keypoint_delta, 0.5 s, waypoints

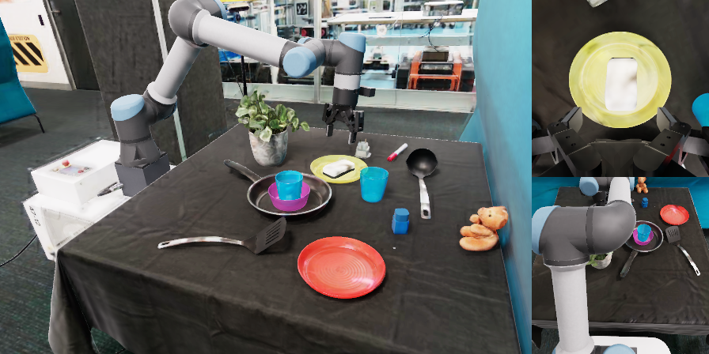R 203 431 1035, -11 99 -8, 59 0 -81, 85. Camera 552, -3 47 88, 100 7 0

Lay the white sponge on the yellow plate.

done
